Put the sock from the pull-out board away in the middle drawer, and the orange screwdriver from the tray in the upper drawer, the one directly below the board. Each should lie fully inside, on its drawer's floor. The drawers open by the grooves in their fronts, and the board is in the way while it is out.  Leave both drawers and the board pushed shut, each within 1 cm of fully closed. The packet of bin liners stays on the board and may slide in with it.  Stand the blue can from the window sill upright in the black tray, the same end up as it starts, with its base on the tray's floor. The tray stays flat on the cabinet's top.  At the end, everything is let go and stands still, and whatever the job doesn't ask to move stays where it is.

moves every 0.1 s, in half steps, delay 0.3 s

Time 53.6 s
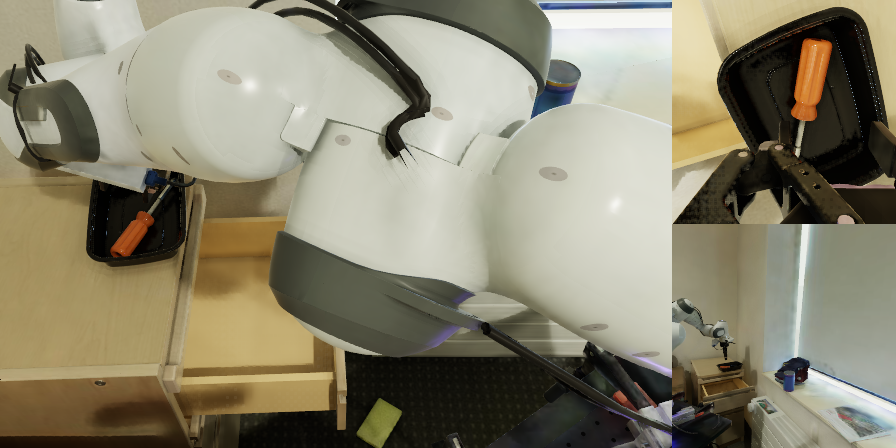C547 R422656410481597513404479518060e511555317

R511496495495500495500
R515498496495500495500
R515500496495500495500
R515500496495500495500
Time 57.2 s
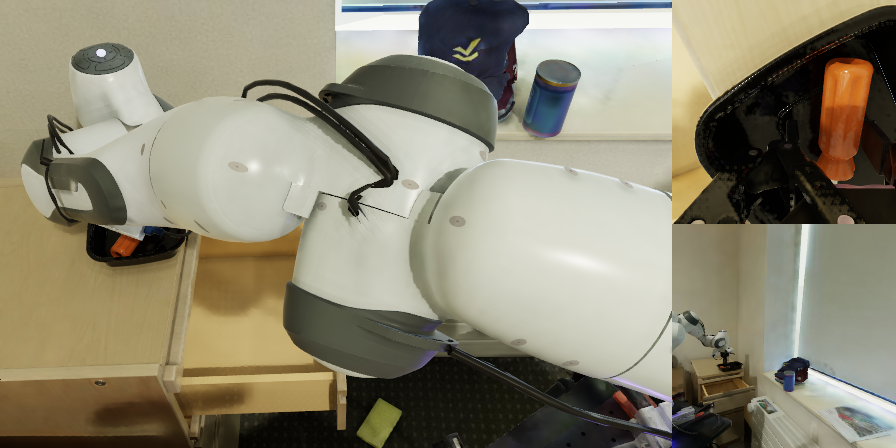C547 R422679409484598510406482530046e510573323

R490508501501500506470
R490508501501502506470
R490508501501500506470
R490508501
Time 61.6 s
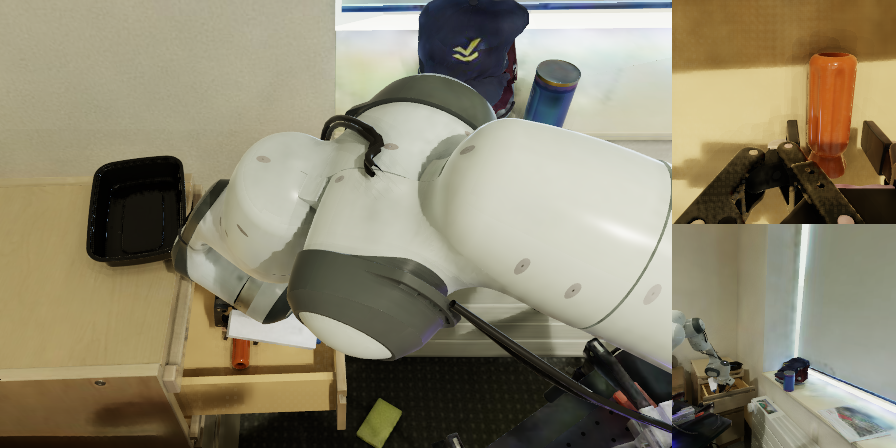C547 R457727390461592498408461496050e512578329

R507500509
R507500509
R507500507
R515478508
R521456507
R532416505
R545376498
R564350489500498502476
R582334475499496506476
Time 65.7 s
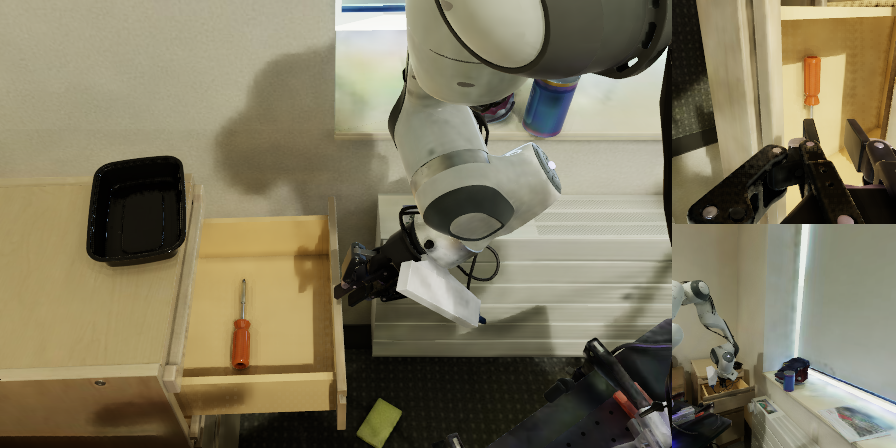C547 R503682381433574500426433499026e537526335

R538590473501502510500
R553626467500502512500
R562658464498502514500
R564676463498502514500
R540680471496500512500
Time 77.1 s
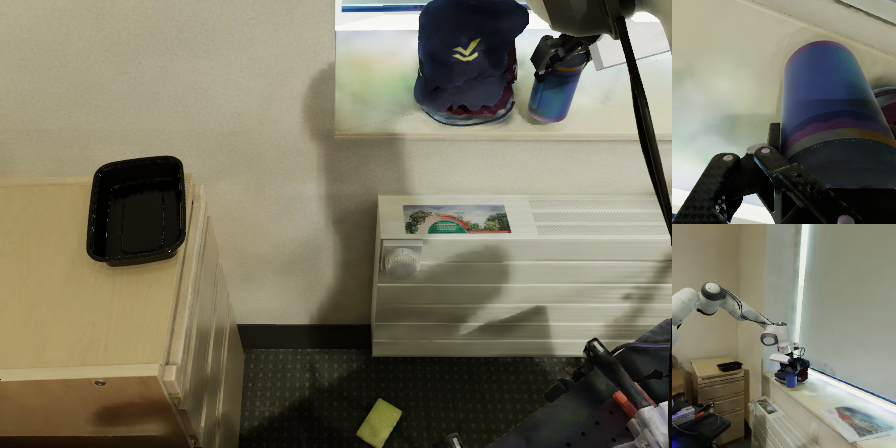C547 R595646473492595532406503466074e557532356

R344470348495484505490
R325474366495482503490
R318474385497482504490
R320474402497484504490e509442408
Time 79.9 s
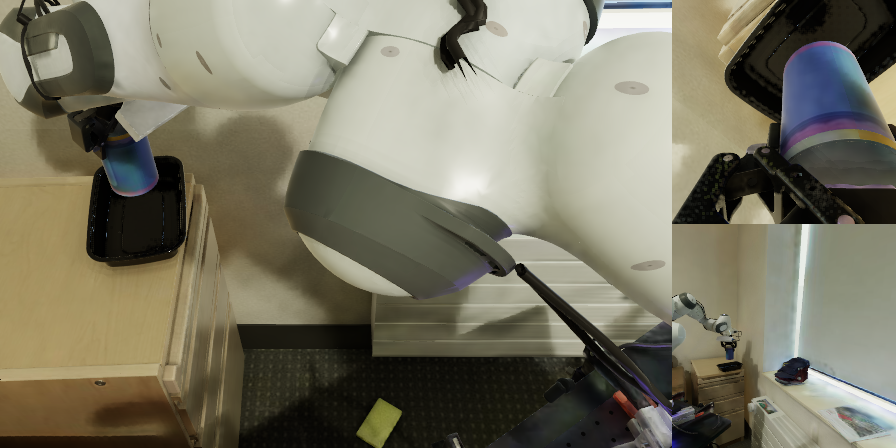C547 R421641418472594519441499420074e515547320

R492500501
R493490495
R497490492
R499496490
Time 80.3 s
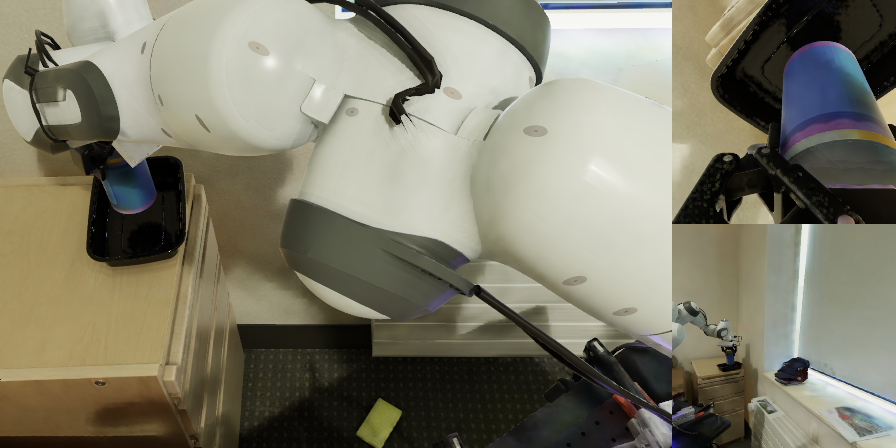C547 R418651421474594519441500419074e513557324

R502498488
R504500488
R504500488
R504500488
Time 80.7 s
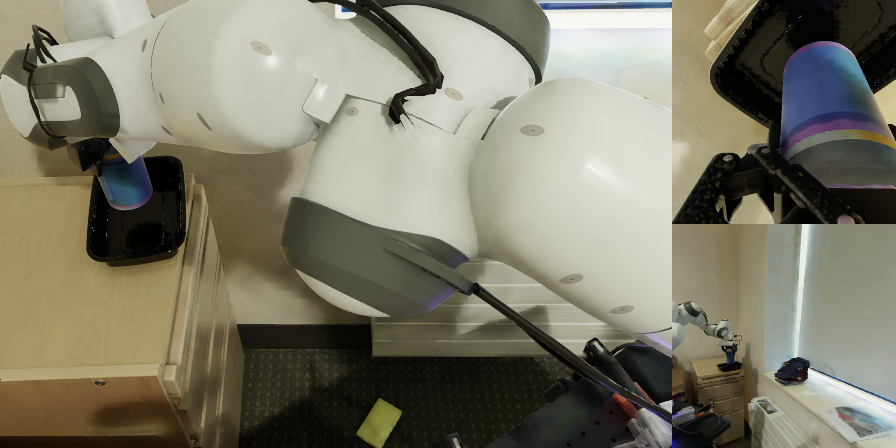C547 R417650421473594520441500419074e513557324

R504500488
R504500488
R503498490
R503498494
R503498496
R504498499
R504498499
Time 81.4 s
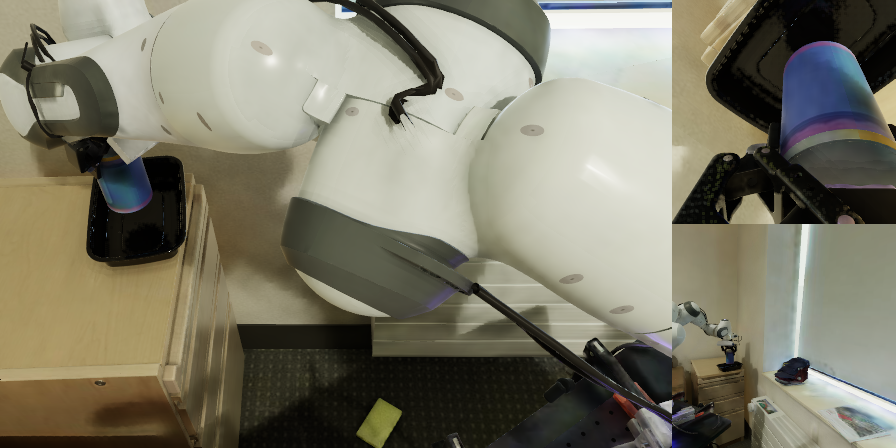C547 R417650420474595518440499420074e513557324

R504498501
R504498501
R504498501
R504498501
R504498501
R504498501
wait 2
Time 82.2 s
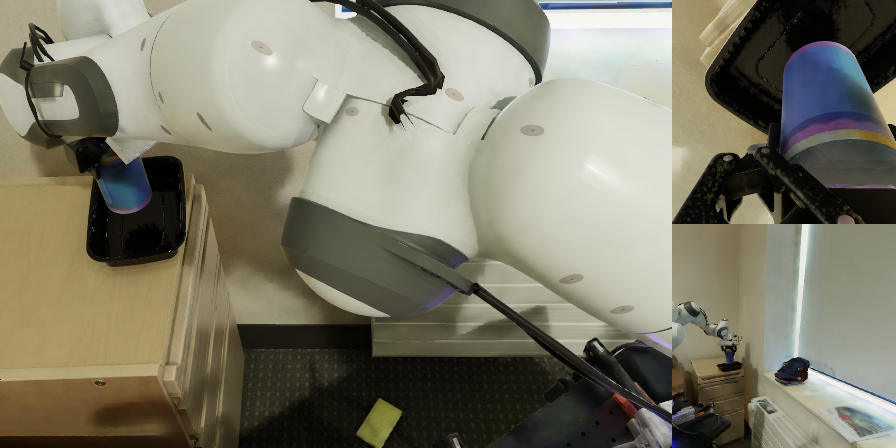C547 R417650420474595518440499420074e513557324

R506516499
R508536497
R510556497
R510570497
R508564499
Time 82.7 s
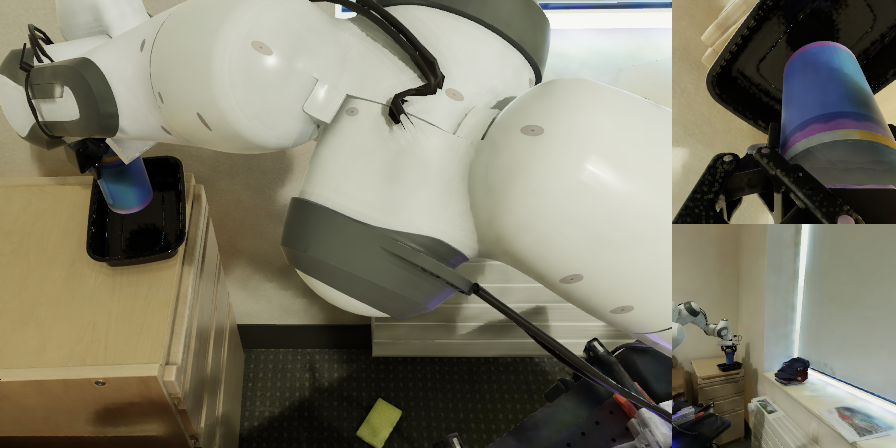C547 R417651420475595518440499420074e513558325

R504552503
R497538504
R495530505503500507490
R491518505503500507490
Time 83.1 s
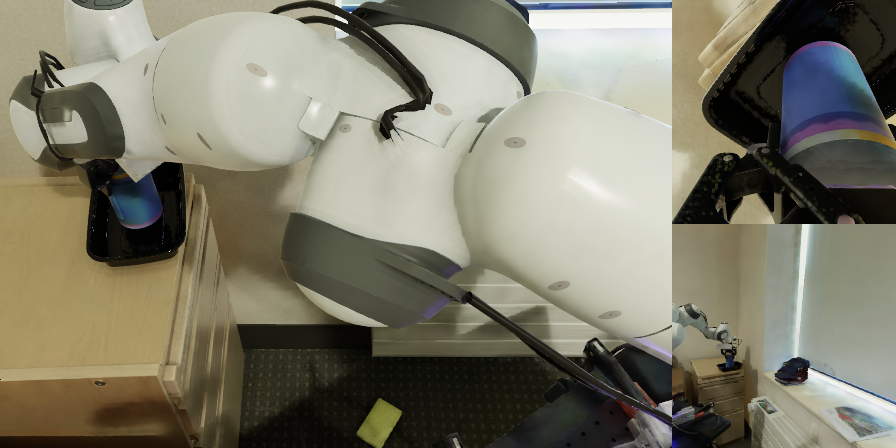C547 R419660419477596517440500420074e512561325

R491512505503500507490
R491506505501498506515
R489504505501498506515
R489502505501498506515
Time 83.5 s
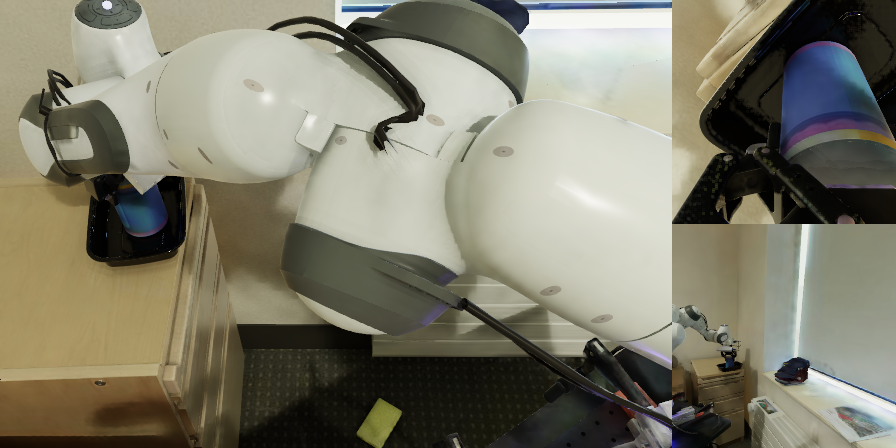C547 R420663419478596518440501420074e512563325

R492504503501498506509
R496508501
R496510501
R496512501
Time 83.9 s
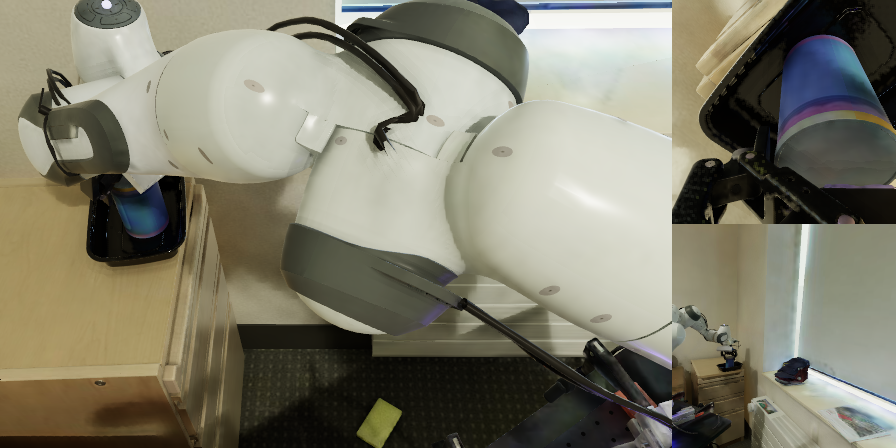C547 R419662419477596518440501420088e512563325

R496510501
R496512501
R496512501
R496512501
R503492496
R507472493
R514450488
R523430481
R532414474
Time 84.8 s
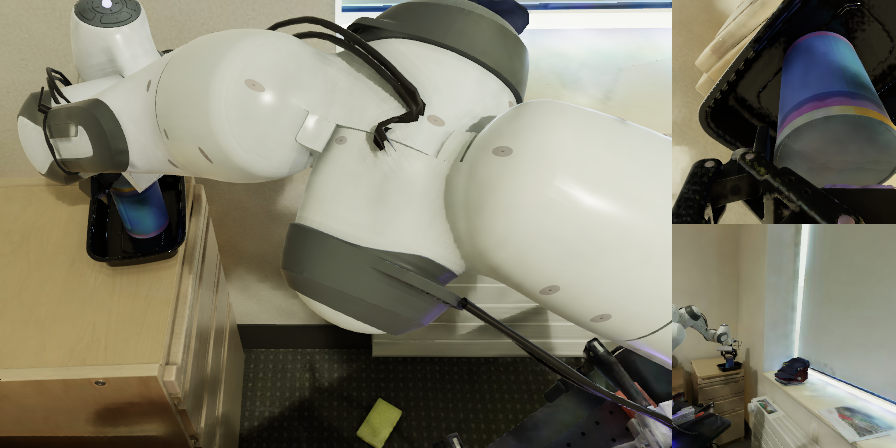C547 R419662419476595519440501420088e512562325

R539408465
R546402458
R553398453
R553412455
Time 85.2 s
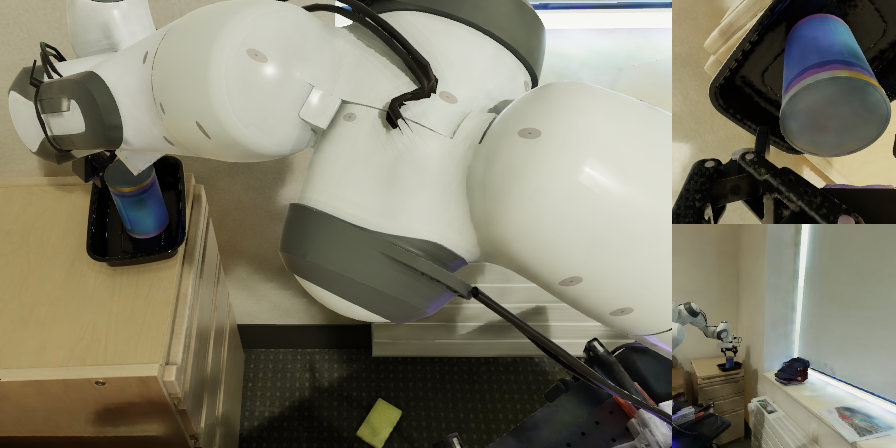C547 R419650420474594520440500420088e513555323

R553430457497498495500
R546460464497498495500
R538486471497498495500
R532502476497498493500
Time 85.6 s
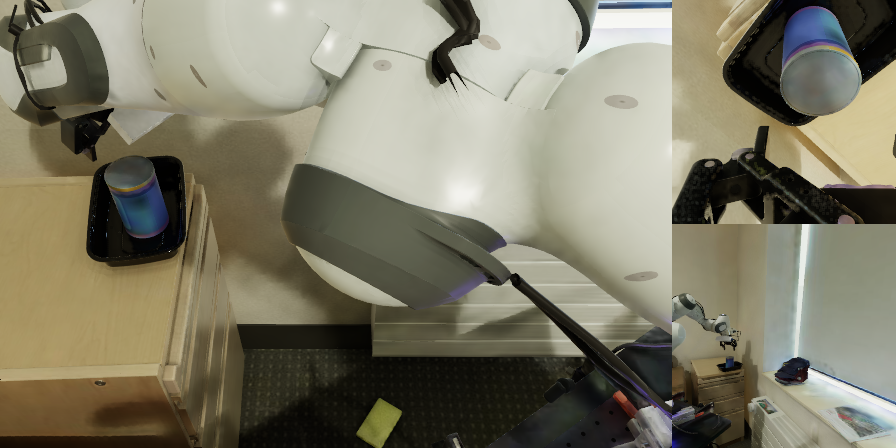C547 R421637417473594520440500420088e515546318

R527506482499498494500
R524504485499496496500
R520502487
R520500487
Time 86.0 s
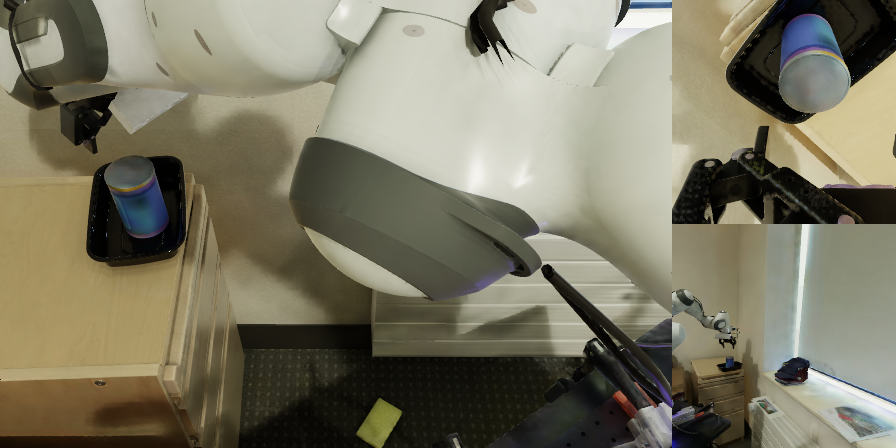C547 R424633415473594519439499420088e517540316

R518498486
R518498486
R518498486
R518498486
R518498486
R516496488
R511496492
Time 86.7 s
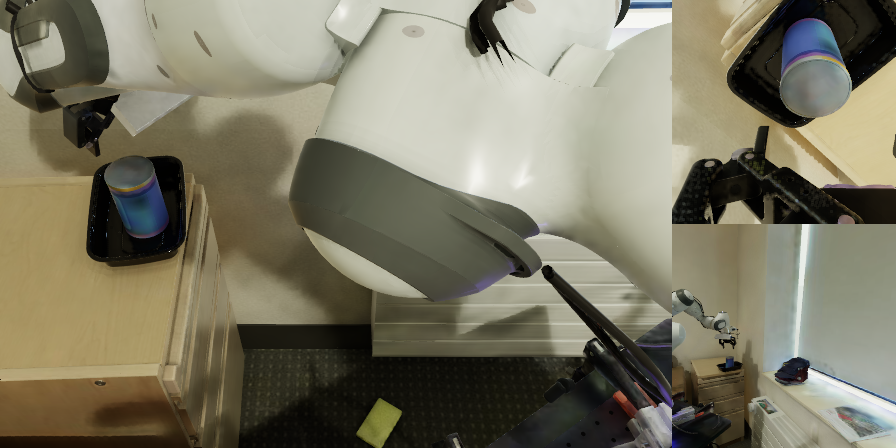C547 R424634415474595519440499420088e517540316

R507496495
hold
hold
R497502504
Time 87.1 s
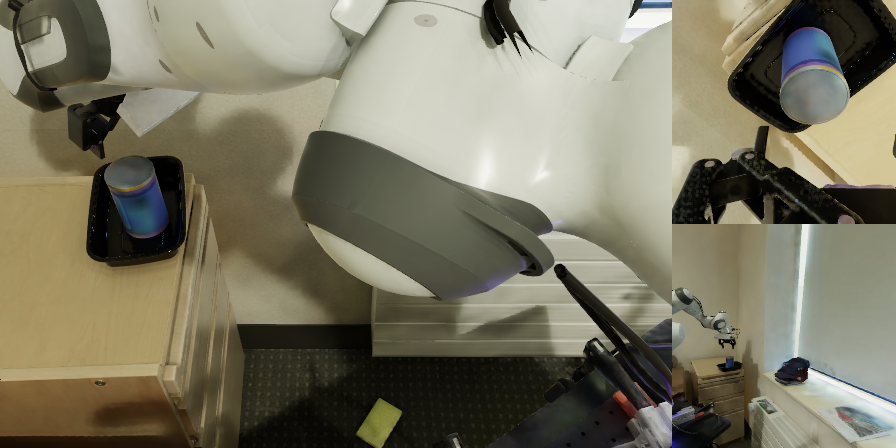C547 R426634413474595518441499419088e517538315

R497502506
R495502505
R495502505
R495502505
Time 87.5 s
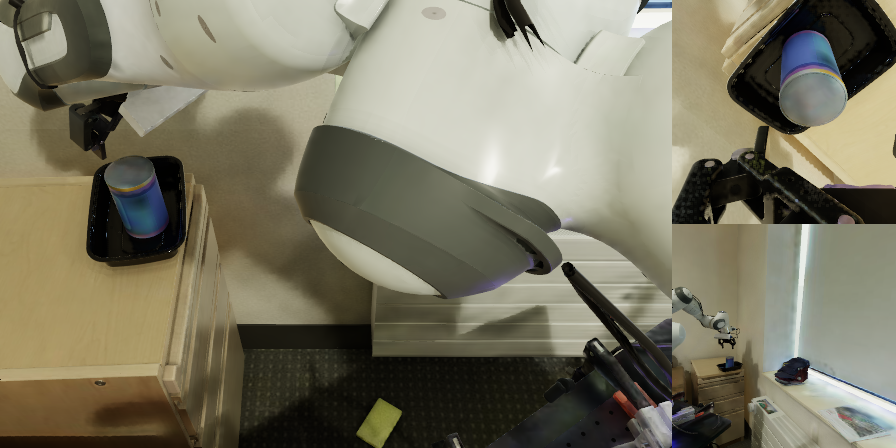C547 R427633413474595518441499419088e518538314

R495502505
R495502505
R495502505
R495502505
R495502505
R495502505
R495502505
R495502505
R495502505
R495502505
R497502504
R497502504
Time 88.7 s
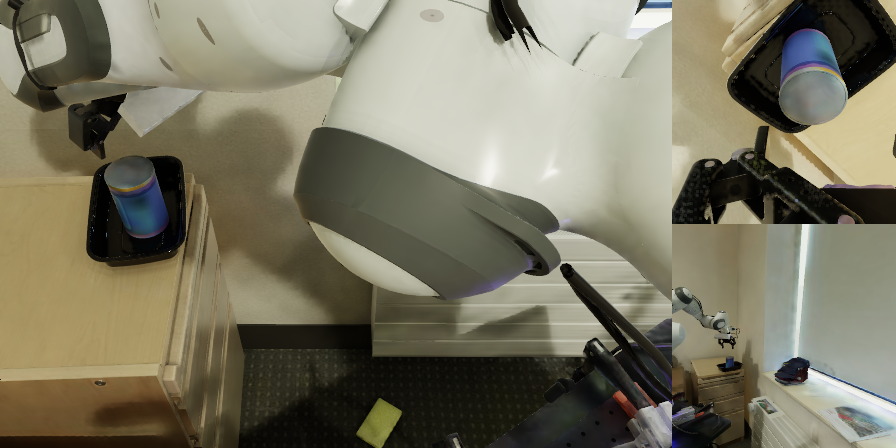C547 R427633413474595518441500419088e518538314

done
